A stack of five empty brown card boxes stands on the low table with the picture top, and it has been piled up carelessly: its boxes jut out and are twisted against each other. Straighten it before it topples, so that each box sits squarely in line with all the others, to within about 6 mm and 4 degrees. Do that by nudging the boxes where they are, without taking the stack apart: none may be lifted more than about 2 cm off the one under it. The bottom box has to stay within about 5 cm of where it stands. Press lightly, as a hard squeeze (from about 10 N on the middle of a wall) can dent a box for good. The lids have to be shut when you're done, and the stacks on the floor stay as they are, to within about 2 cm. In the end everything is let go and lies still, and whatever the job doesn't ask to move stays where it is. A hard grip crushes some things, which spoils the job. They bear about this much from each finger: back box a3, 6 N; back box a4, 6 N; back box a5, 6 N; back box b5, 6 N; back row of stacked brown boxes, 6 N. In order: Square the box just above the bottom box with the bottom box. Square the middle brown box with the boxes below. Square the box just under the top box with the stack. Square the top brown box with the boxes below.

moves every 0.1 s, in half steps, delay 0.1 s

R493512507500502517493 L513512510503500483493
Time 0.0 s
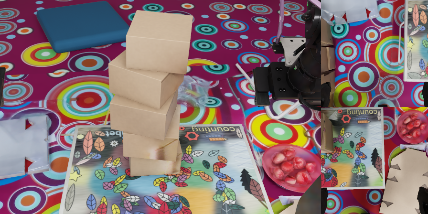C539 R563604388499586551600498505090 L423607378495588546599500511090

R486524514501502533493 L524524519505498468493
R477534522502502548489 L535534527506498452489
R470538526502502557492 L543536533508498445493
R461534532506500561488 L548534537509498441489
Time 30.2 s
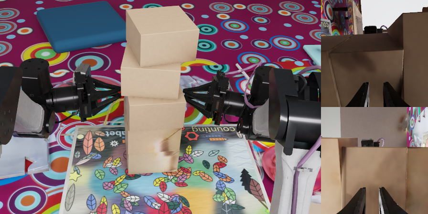C539 R523630431405502530501600499013 L482627427596500529501400496013

R514388517499510501500 L478426541482510498500
R497386508500506500500 L495434530479512498500
R500420508499506501500 L493470521476506498500
R508456509496510501500 L488494514477500500500
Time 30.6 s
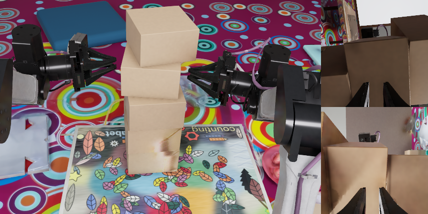C539 R521615431404501527501600502013 L483613431598499520500400495013

R522484512493514501500 L480512514479494498500
R527486513494516500500 L476512518482490498500
R527484513497516500500 L474506519487490498500
R527480513501516501500 L474506519489490500500
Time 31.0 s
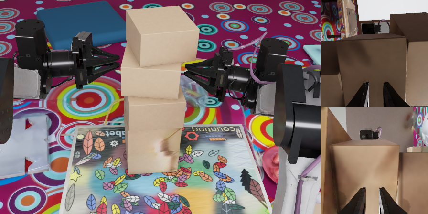C539 R521616431404502526501600497013 L483613431598500518500400500013

R520478512506514500500 L476506518492490500500
R518482510506512500500 L481504515494492500500
R513490507503508500500 L484502513497494500500
R507498504 L489500511
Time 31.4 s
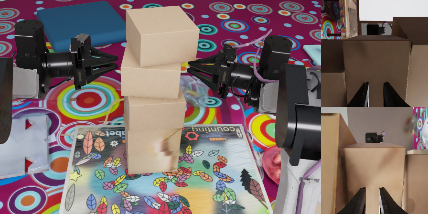C539 R523613432405501531501600499013 L482614432598501520500400505013

R503504503 L496500507
R500504500 L500502503
R500506500 L500506503
R500506500 L501504501
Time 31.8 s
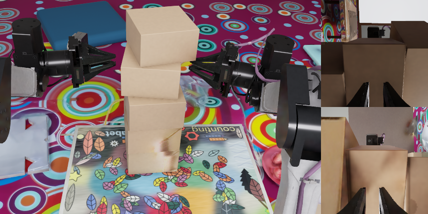C539 R523612432405501532501600499013 L481614432598501521500400505013

R500506500
R500506500
R500506500
R500506500
R500506500
R500506500
R485506496500496500500 L514498492503504500500
R470504493500492500500 L527498485503508500500
R466504491500492500500 L527498485503508500500
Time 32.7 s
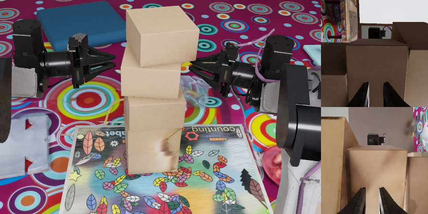C539 R523612432405501532501600499013 L481614433598501521500400505013

R463502491500492500500 L533498482503510500500
R466502491500492500500 L533498482503510500500
R470502493500494500500 L531498483503510500500
R476502495 L524498485503508500500
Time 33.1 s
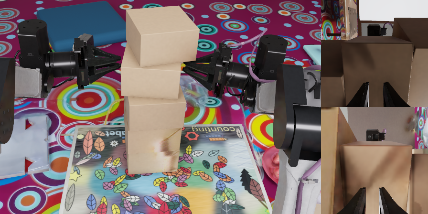C539 R519613431404501528501600499013 L485614431598501518500400505013

R479502495500496500500 L519498488503506500500
R483502497 L516498487503506500500
R486502497 L513498490
R487500498 L513498490
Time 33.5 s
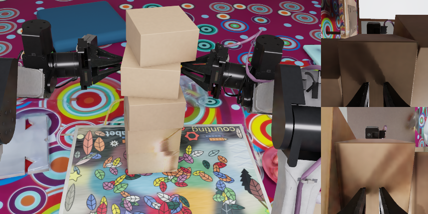C539 R517613430404501527501600499013 L486614431599501517500400505013

R487500498 L510498490
R489496500 L510496490
R492494500 L509492492
R494490500 L506490492
R496490501 L504488493
R497490503 L501488496503502500500
R497490503 L501488496
R497490503 L503488494
R497490503 L503488494
R497490503 L503488494
R497490503 L501488496
R499490501 L501490496
R497492500 L503490494
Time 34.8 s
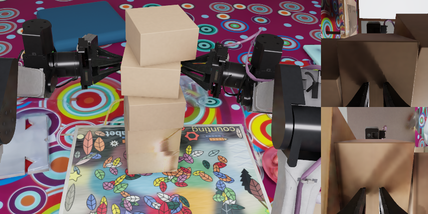C539 R517612431404501527501600499013 L486614431599501517500400505013

R497496500 L502494493
L502494493
L502494493
L501494496
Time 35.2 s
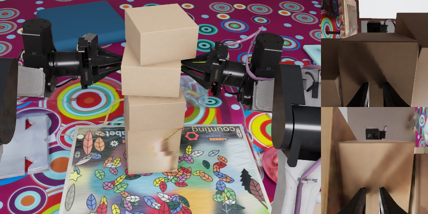C539 R517612431404501527501600499013 L486614431599501516500400505013

L501494496
L501494496
L501494496
hold
hold
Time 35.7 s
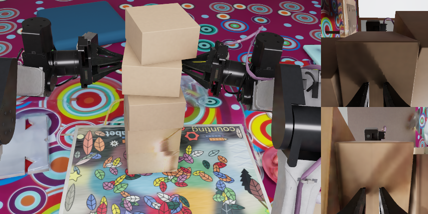C539 R517612431404501527501600499013 L487613430599501516500400504013

hold
hold
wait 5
R500502494 L500502494500492500500
R503502492 L500498492503484500500
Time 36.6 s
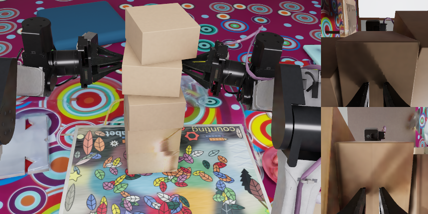C539 R517612431404501527501600499013 L486613430599501516500400505013

R503502489 L500496483503478500500
R504502485 L502494487506476500500
R505502482 L502496490506476500500
R505500482 L503498497506480500500
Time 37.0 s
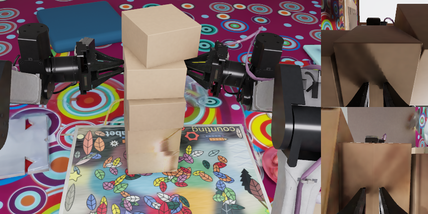C539 R517612431404501527501600499013 L487613425597501524500400506013

R504498485 L503498500506484500500
R506498486 L503498500506488500500
R506500486500502500500 L504500496504490499500
R506500486 L503500494503492500500
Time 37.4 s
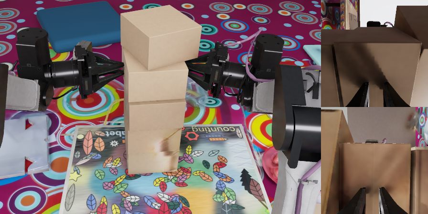C539 R517612430404501527501600499013 L487613423596502529500400506013

R507498487 L504498499503494500500
R507496490 L501496504503494500500
R506498492 L501498507
R507500493 L503502509
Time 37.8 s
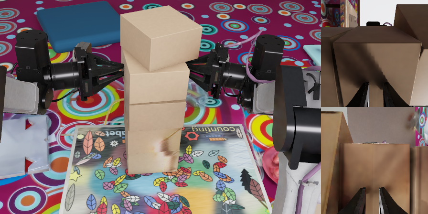C539 R517612429404501527501600499013 L487613421595502530500400505013

R507500496 L503502509
R504502499 L503502509
L501502507
L500502506
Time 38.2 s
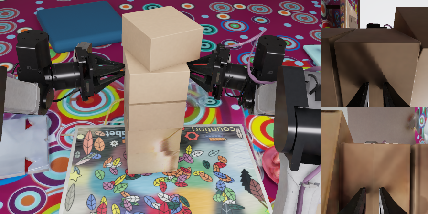C539 R518612429404501528501600499013 L487613422595502531500400505013

L499502504
hold
hold
hold
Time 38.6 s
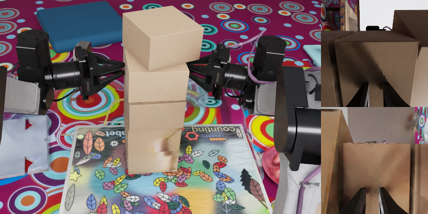C539 R518612428404501528501600499013 L487612422595501532500400504013

L500504500
L500504500
L500504500
L500504500
L500504500
R500502497 L499506501
R499504496 L497508503501500501500
R499510496500500497500 L497512503
R499512496 L499516504500500503500
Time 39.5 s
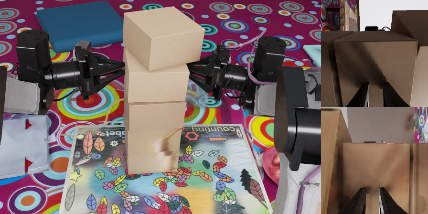C539 R518613428404501528501600499013 L487612422595501532500400503013

R500508500501502496500 L497516506
R503508506500504497500 L493514507
R527508516500510500500 L469514517494488500500
R549508525499516501500 L443514525494478497500
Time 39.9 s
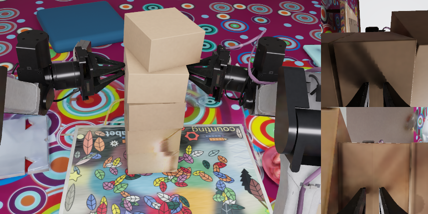C539 R518613428404502528502600500013 L487613422595501532501400501013

R564490541499518501500 L435502525494466497500
R571474553497518503500 L432484524496454496500
R553474549497514503500 L449472519497460497500
R525454548496506501500 L470426509503458497500
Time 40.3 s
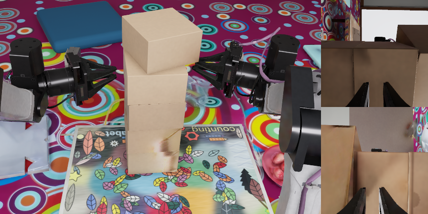C539 R527607432406500535501600503013 L481615424589503545500400505013

R506444547490502501500 L484400507503452497500
R492434547490498501500 L500394497497452497500
R481438541487496501500 L517398492494456497500
R481478529483496503500 L507444502489468497500
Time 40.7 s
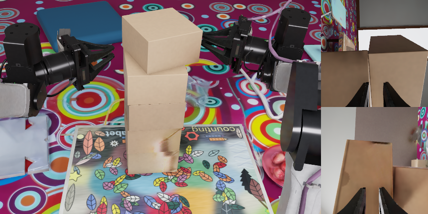C539 R527593436406499534502600507013 L484598422580498560500400498013

R491510525480498503500 L490482515487476498500
R502532525482502501500 L476504524487482498500
R507532527484504501500 L479504518490486498500
R507524524490504501500 L479496515493490498500
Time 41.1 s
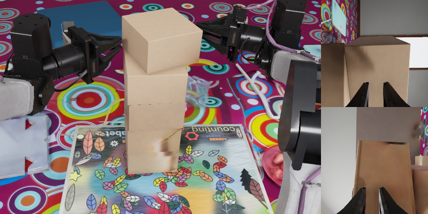C539 R525592437405501531501600501013 L485596423575501566500400501013

R505516523494504500500 L481494512494492497500
R505514520496504501500 L486490508496494499500
R505508514 L489490505
R504502507 L491494503
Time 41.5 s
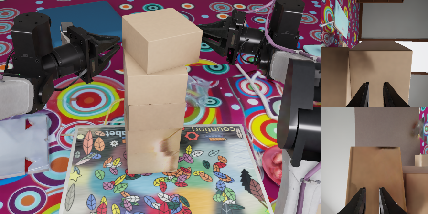C539 R525595439405501531501600498013 L484596424574503568500400504013

R504498504 L494494500
R503496503 L499494499
R500496503 L500494497
L500494497
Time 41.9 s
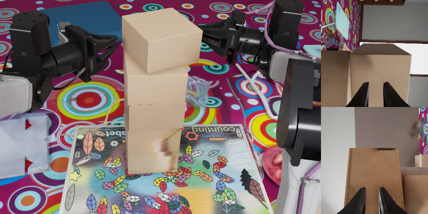C539 R525594439405501532500600499013 L483596424573503568499400505013

L500494497
L500494497
L500494497
L500494497
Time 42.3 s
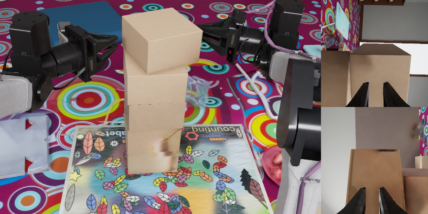C539 R525594439405501532500600499013 L483596424573503568499400505013

L501494499
L501496499
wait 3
R486502494499496499500 L523500489501508499500
R475502488499492499500 L540500481501514499500
R470502487500490500500 L546500478501516499500
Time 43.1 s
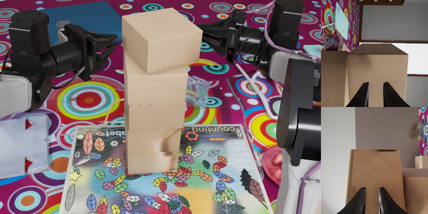C539 R524595439405501532501600498013 L483596424573503568499400504013

R465498481500486500500 L551502478500516500500
R466498480501486499500 L548502481500512500500
R471498478500486500500 L543502484500508500500
R478498480500486500500 L531502489
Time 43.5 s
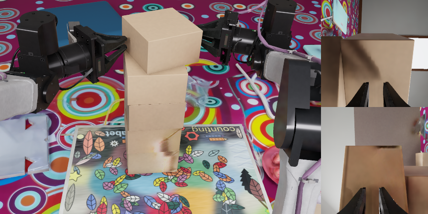C539 R520595438404501528501600498013 L490595421577502563499400504013

R482498479501486499500 L524502493
R485498479501486499500 L517502497
R486496480501488499500 L513502499
R486496480501488501500 L513502499
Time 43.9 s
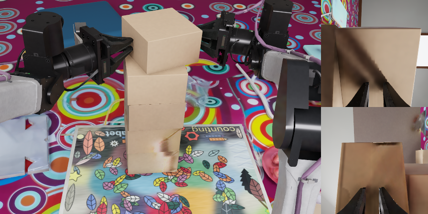C539 R519595437404501527501600498013 L491595421578502563499400504013

R488494481501488501500 L511500497
R488492481503488500500 L511500497
R489496483500490500500 L511496497
R490494484500490500500 L510494496
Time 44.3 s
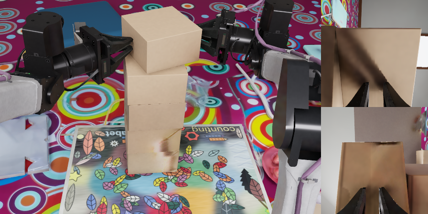C539 R519594437404501526501600499013 L491595421577502563499400504013

R495492489500494500500 L506494494
R496492493500496500500 L503498494500504500500
R496492493 L504498496
R496492493 L504498496
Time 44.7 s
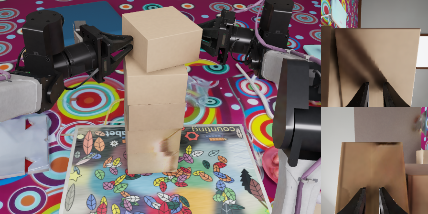C539 R519594437404501526501600499013 L491594421577502563499400504013

R496492493 L503498497
R494492491 L503498497
R494492491 L503498497
R496492493 L503498497
R496494493
R496496493
R496498493
R496498493
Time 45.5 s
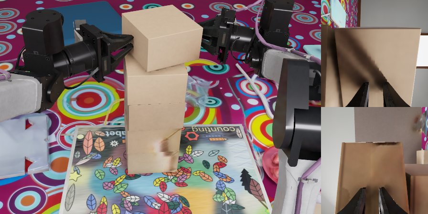C539 R519593437404501526501600499013 L492594421578502563499400503013

R496498493
R496498493
R496498493
R497498494
R497498494
R497498494
R497498494
R497498494
R499498496
R499498496
R497498497
R497498497
R497498497
R497498497
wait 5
R503500500500502500500 L499502499
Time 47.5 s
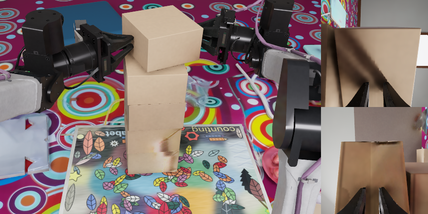C539 R519593437403501525501600498013 L492594420578502563499400504013

R506504503501504499500 L496502496
R506504503 L497502494500504500500
R504504501 L500502492
R504502496 L502502490500514500500
R506500492 L500502489500520500500
R504502485 L496502490500528500500
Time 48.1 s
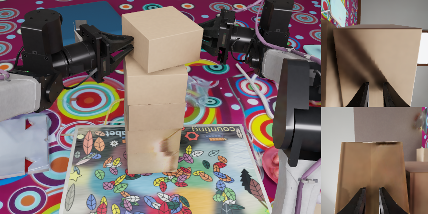C539 R519593436403501525501600498013 L492594419581502559499400504013

R505502482501506499500 L494504494500532500500
R503506480500508500500 L493510501499534501500
R505508482500510500500 L493514501497534500500
R504508490500510500500 L497514500497526500500
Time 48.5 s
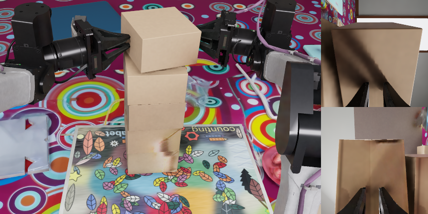C539 R518593431403501524501600498013 L489593418589501546500400503013

R504504496503510500500 L501512499497524500500
R504504499503512500500 L501510499499522501500
R504506499500512500500 L499510504499522501500
R504506499500512500500 L497512508497518500500
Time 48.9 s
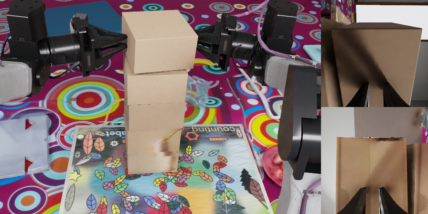C539 R518593427403501524501600499013 L488592418593501536500400504013

R504504499500510500500 L498516513499514501500
R504506499500510500500 L497516514499510501500
R504508504500510500500 L498514513
R504508510500510500500 L500514508
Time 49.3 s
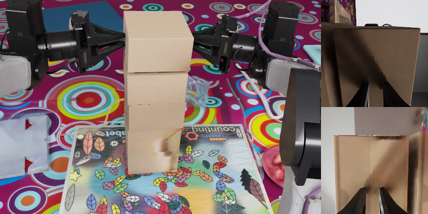C539 R518592425403501524501600499013 L488592419595501531500400504013

R505510514500510500500 L501516507
R505510517499510499500 L501516507
R504510516497510500500 L503516509
R504510516497510500500 L503516509
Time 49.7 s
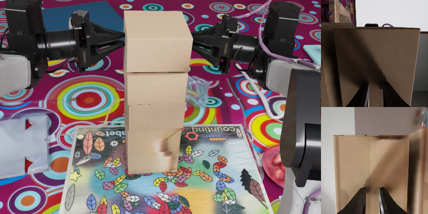C539 R518592425403501524501600499013 L488593419595501530500400504013

R504508516500510500500 L501514507
R504508513500508500500 L501510504
R504504510 L501506501
R504502507
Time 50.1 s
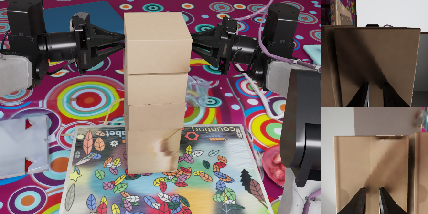C539 R518593426404501527501600498013 L488594420595501530500400504013

R503500506
R503500503
R503502503
hold
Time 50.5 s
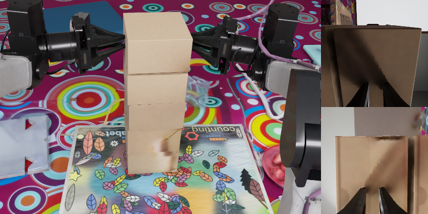C539 R518593426404501528501600499013 L488594420595501530500400504013

hold
R503502503
R501504501
R501504501
R501504501
R501504501
R501502501
R500506503 L500504506
R501508504497500500500 L498506510
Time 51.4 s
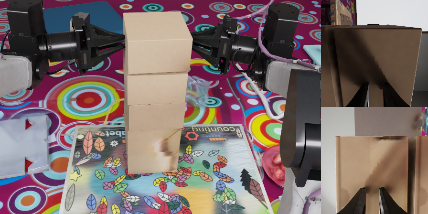C539 R518593426404501528501600500013 L488594420595502530500400504013

R501512504 L498510510499500501500
R500518503497500497500 L497510506499500504500
R501518507497502497500 L496504504500498503500
R504516510496504499500 L494504503
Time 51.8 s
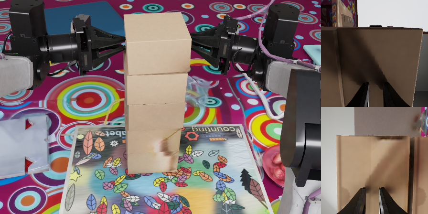C539 R518594426404501529502600500013 L488596421595502530501400504013

R530512513496512501500 L470504509499492499500
R555510514497518503500 L445504515499486496500
R579512504497526503500 L418508510499480496500
R595506491499532501500 L398512504497474497500
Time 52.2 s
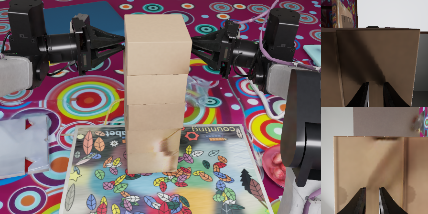C539 R523597427405501533501600498013 L484597422595502533500400504013

R582496484500530500500 L408506497499476499500
R570496471506528500500 L420506483503480500500
R564506466507528499500 L427506471508482500500
R556518468504524499500 L435508468508486500500
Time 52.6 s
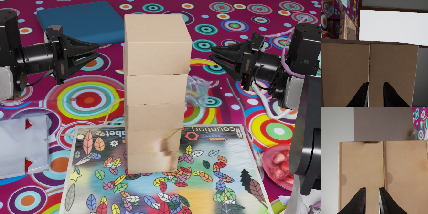C539 R534601423411502545500600497013 L472603422590503543499400508013

R558528471504526499510 L434520469508486500509
R554532470507524499510 L435526471508486500509
R549530470509522497506 L445524470508488500505
R547532471509522497524 L448526470510488502524
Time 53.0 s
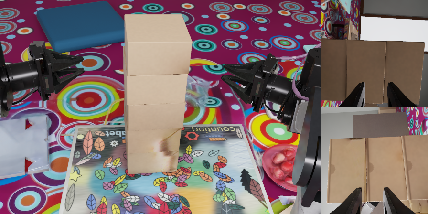C539 R542610417416502554499600494021 L463612418587503548498400509022

R543528472510520496524 L452524471513490502524
R540530472510520496513 L454528472510490502512
R531512483510514496500 L464514480510492502500
R527508488510512496540 L469514485507494502540
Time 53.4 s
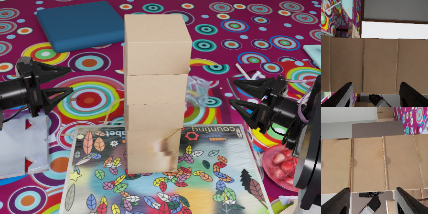C539 R547618412420502560499600494045 L458617415586502552498400506045

R524504490510512496540 L472518488506494500540
R524514488506512497527 L472526488501494499525
R521514490506510497506 L470528490499492499505
R521510493506510497500 L473522490500494500500
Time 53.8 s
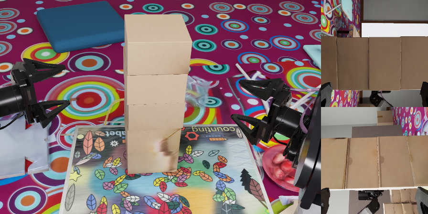C539 R549620410422502562500600497088 L456621413585501553499400504089

R520508495504508499500 L475516491500494500500
R521512496503508500500 L476518493
R520514497501508499500 L476520493500494500500
R520516497500508500500 L476520493500494500500
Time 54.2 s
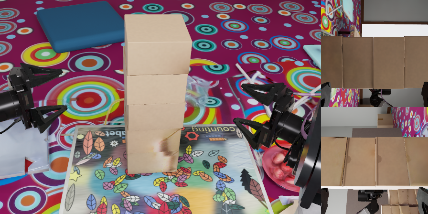C539 R550622409423501564501600499089 L455623413585501553499400504089

R516512499499508501500 L479514493500494500500
R516508502500506500500 L482508495
R514506503499506501500 L483506497
R514504503 L483504497
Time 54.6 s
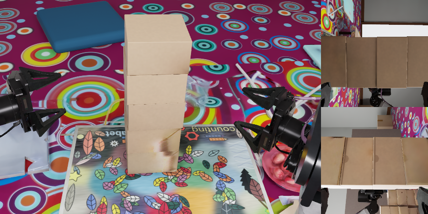C539 R550623408424501565501600500089 L454624412585501553499400503089

R514504503499506501500 L483506497
R514504503497506503500 L483506497
R511504503 L486504497
R507504504 L492502497
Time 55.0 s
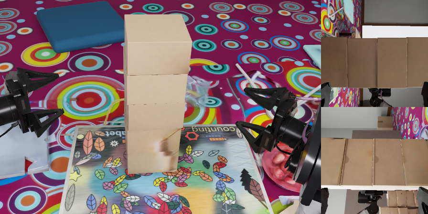C539 R552623408425501566501600500089 L452624412584501555499400504089

R503502503
hold
hold
hold
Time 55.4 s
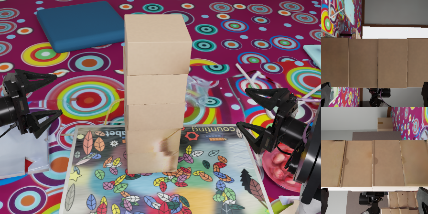C539 R552623408425501566500600499089 L452625412583501555499400504089

hold
hold
hold
hold
